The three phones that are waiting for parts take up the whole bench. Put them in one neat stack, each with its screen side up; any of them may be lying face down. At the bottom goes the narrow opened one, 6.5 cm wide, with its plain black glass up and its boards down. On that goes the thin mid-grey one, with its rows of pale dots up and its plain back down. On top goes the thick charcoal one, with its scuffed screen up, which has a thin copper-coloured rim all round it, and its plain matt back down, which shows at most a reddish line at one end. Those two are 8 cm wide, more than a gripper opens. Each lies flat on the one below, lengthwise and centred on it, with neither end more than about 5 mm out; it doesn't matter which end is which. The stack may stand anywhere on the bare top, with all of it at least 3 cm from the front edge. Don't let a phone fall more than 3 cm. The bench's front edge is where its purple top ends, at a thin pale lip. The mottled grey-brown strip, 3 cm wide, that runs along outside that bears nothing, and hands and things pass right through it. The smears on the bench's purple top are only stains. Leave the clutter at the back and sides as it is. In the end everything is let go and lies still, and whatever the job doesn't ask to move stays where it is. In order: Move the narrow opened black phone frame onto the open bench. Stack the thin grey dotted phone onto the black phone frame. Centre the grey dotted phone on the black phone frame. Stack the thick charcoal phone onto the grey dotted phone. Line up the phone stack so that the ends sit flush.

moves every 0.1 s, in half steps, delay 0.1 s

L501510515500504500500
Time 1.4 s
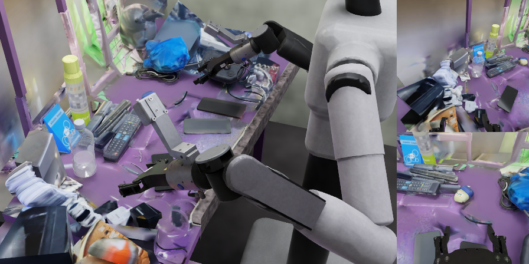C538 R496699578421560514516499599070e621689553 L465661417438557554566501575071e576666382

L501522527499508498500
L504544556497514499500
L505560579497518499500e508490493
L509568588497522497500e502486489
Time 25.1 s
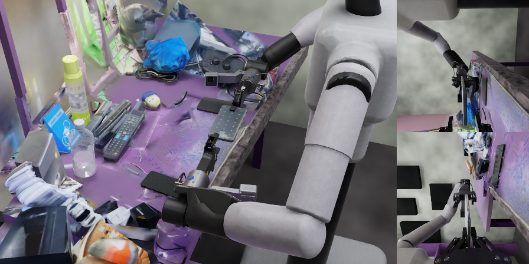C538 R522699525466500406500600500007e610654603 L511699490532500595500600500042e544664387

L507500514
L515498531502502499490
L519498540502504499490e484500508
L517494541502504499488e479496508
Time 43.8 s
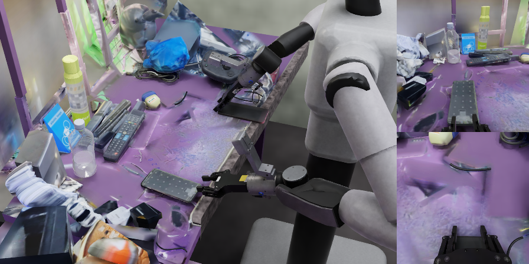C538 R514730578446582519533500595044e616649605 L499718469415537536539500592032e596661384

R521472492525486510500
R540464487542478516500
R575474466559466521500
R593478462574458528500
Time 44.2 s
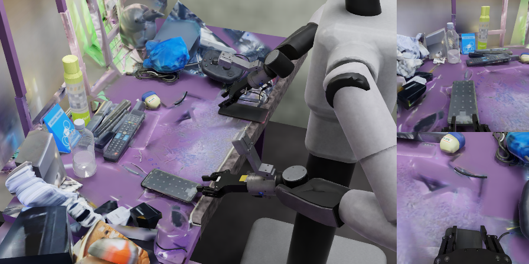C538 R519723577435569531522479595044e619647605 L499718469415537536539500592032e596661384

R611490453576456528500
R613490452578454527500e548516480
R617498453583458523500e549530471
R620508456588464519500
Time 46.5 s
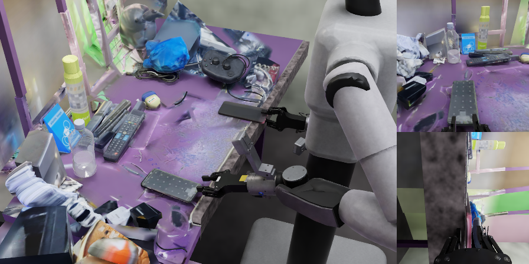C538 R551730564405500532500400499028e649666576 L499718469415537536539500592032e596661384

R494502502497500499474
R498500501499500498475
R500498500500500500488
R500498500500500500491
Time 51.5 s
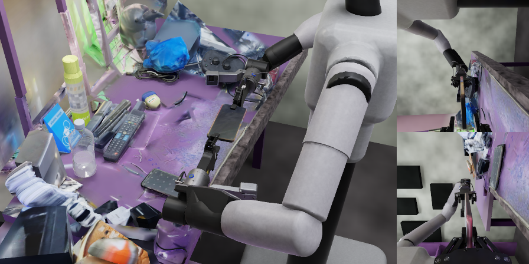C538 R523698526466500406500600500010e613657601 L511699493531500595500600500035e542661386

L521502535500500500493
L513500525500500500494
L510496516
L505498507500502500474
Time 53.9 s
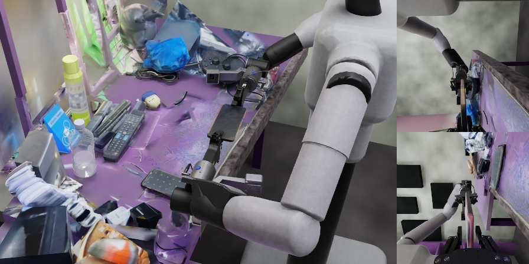C538 R525698530467499406499600499030e614655602 L514699499531500595500600500010e541662387

R511504547501502497510
R509504535
R505502519
R501502508
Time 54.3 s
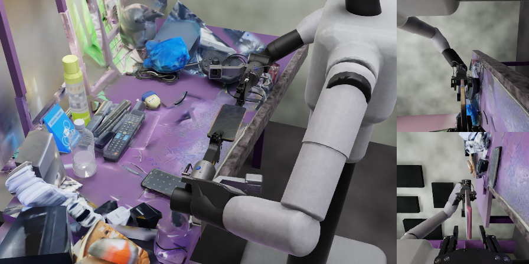C538 R526698536466500406500600500039e615653603 L514699499531500595500600500010e542662387

R501500504
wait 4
L497508491500486500491
L491516480500472500491
L487534458497452499491
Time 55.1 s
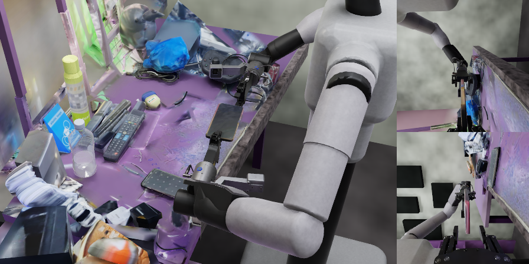C538 R526698537466500406500600500039e615653603 L513700497520500598499600500010e546660384

L480542446499434498491
L487552435499428496491
L489554434499424496491
L488556432499420496491
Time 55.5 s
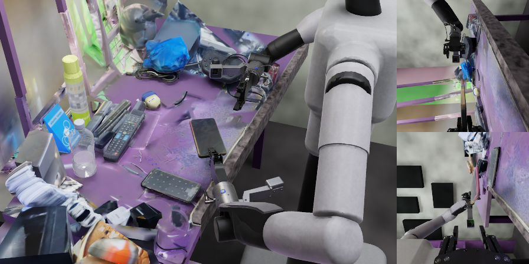C538 R527698537466500406500600500039e615653603 L506706487473499596498600501010e558656376

L485556431501416496491
L485552435501418496491
L484548438501420496491
L489534457501444497491
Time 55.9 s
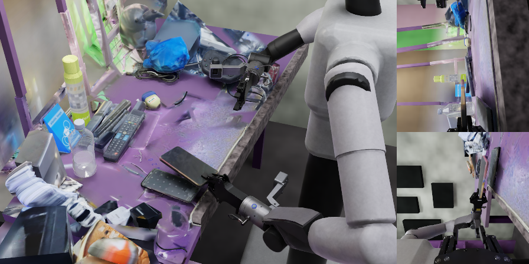C538 R527698537466500406500600500039e615653603 L501717472422500563499600499010e575661379

L496522476502466499491
L495508487500484500491e529516521
L499504496
hold
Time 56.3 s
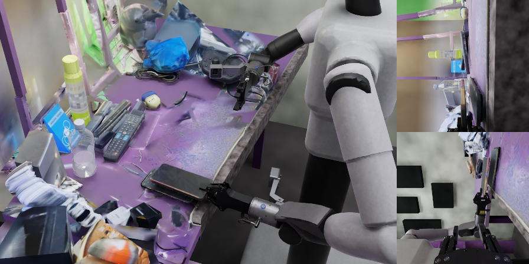C538 R527698537466500406500600500039e615653603 L499721467410500544500600500010e586667385

hold
hold
hold
hold
hold
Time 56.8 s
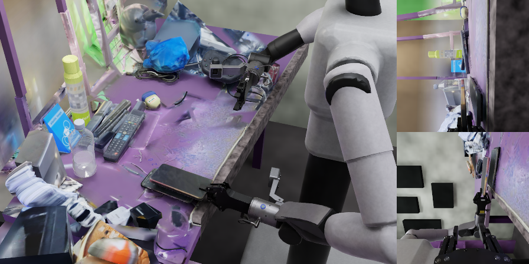C538 R526698537466500406500600500039e615653603 L499721467410500544500600500010e586668386

hold
L502508499
L504516499
L504522499
L503528501
L503520501
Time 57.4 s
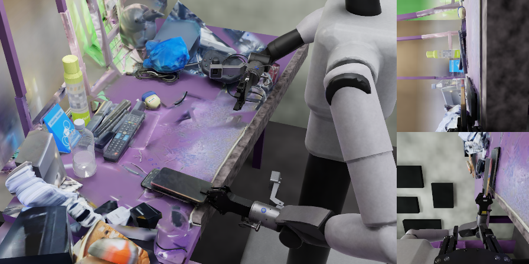C538 R526698537466500406500600500039e615653603 L500725467410501544500600500010e586669387

L501512502
L501504502501500502514
L501500502500500500512
L501502502500500500509
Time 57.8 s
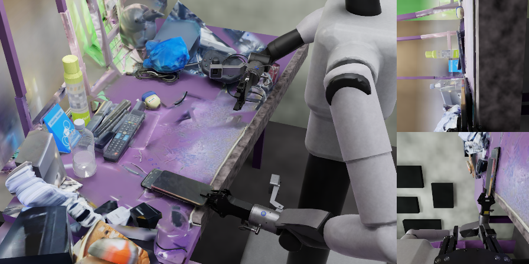C538 R526698537466500406500600500039e615653603 L500727467410500544500600500015e586670389

hold
hold
hold
hold
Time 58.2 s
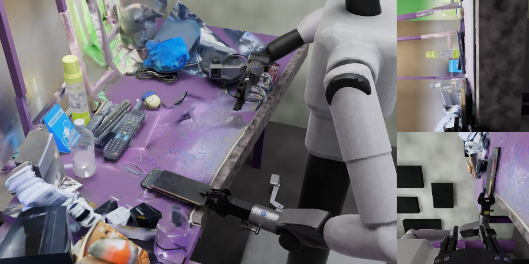C538 R526698537466500406500600500039e615653603 L500727467410500544500600500020e587670389

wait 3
L507500495
L514500493
L531500485502500495500
L541500479505498492500
L534500481517494477500
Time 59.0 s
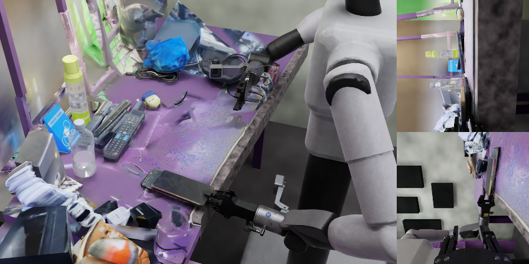C538 R526698537466500406500600500039e615653603 L504727465410501544502600501020e588668387

L523500487530490459500
L511494496543488444508
L506494498552486432508
L501490502551482435508
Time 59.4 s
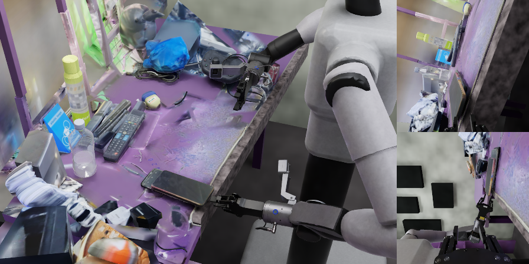C538 R526698537466500406500600500039e615653603 L508729463412527539541585533027e593661382

L499488503544478439500
L499492503537470439500
L496496499529462438500
L492496503525460440500e550526543
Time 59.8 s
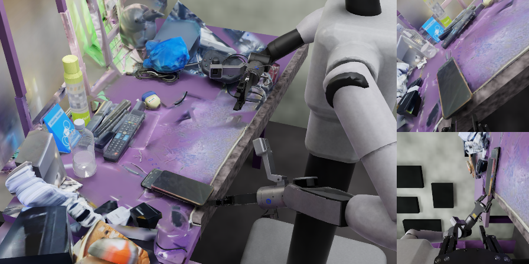C538 R526698537466500406500600500039e615653603 L509730462423554533561551560031e596657381

L489492506522460445500e546546562
L486492503522456445500
L484492504523458447500
L480488503515470467500
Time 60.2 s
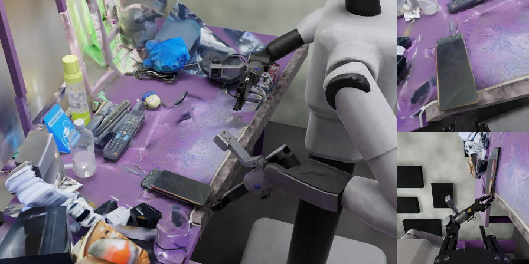C538 R526698537466500406500600500039e615653603 L510732463447581523555512583031e604666393

L480488503510480481500
L490494502505490490500
L491494499
L497498499
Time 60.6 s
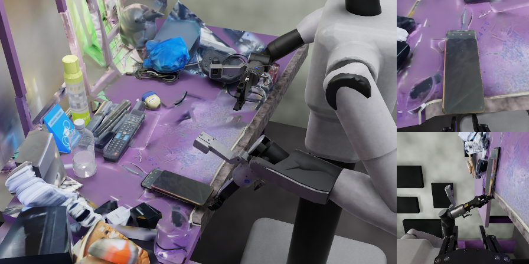C538 R526698537466500406500600500039e615653603 L508731463456587522545500589031e604674404

hold
hold
L494498500
L491498503
L483500506
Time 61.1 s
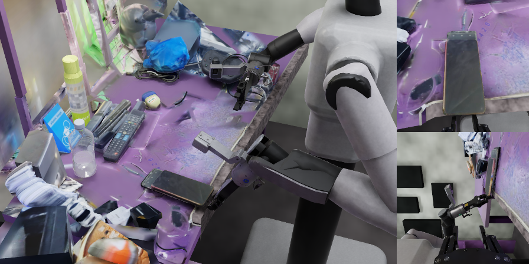C538 R526698537466500406500600500039e615653603 L507731463456587522545500589031e603675405

L478502510499502498500e470518505
L476500515499502496500e460526513
L471498515496500495500
L478498515
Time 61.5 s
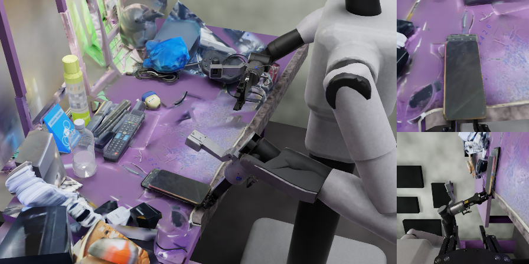C538 R526698537466500406500600500039e615653603 L503731466459589522544498590031e596679406

L481498505496502499500
L493500505e469500484
L494500500
hold
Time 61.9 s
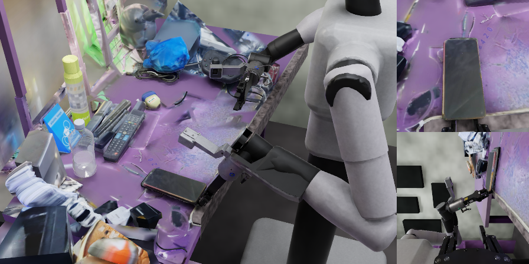C538 R526698537466500406500600500039e615653603 L501731467460589521545500589031e589680404

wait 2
L498500501
L497500503
L489500506499502496500
L486502509498504494500e444502482
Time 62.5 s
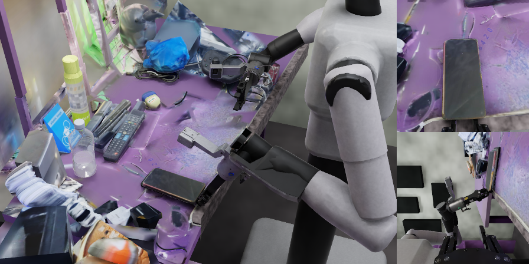C538 R526698537466500406500600500039e615653603 L500731467460589521545499589031e588680403

L475500507
L476500509497502499500
L500500500500500500500
L500500500
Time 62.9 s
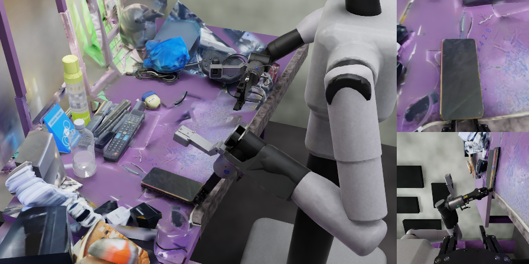C538 R526698537466500406500600500039e615653603 L499731468462590520546499589031e582681401

L497502503
hold
hold
hold
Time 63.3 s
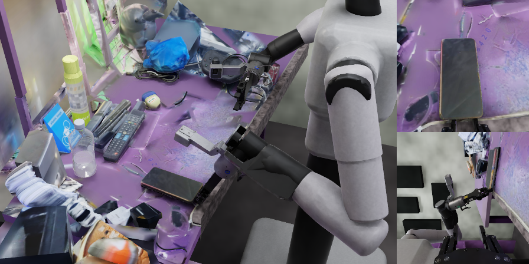C538 R526698537466500406500600500039e615653603 L499731468462590520546500589031e582680401

hold
L498498501
L498494501499502498500
L494496502e470494483
L489498504e468494482
L489500504
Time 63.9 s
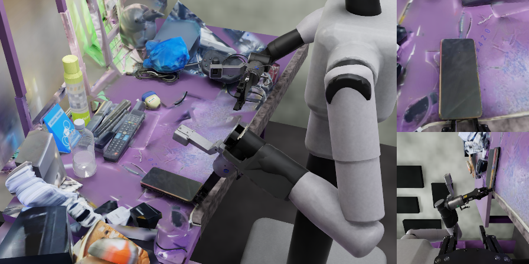C538 R526698537466500406500600500039e615653603 L498730469463591520547499588031e579680400

L489500506
L489502506
L492504507e462488478
L495504504e467486474
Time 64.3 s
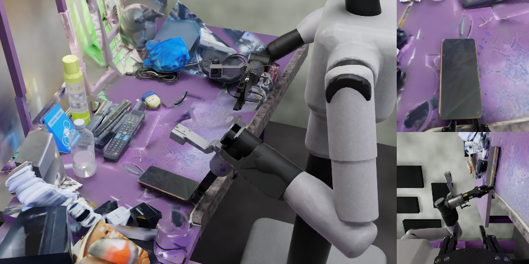C538 R526698537466500406500600500039e615653603 L497731470463591521547499588031e576680399

L494500496
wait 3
L498500501
L496500501
L491502505500498500500
